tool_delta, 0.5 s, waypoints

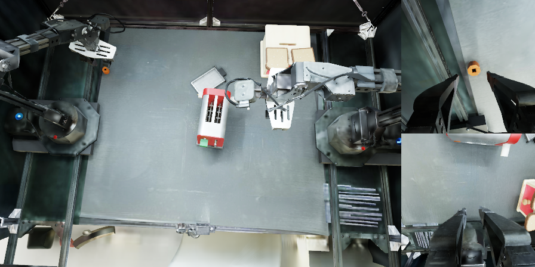R 181 776 268, -9 100 0, 5 0 100, 17. L -359 990 521, 1 100 3, 97 0 -25, 41. Camera 1035, -1 97 26, 100 1 0

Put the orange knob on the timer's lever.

R500500500500500500499 L495509519501497482501
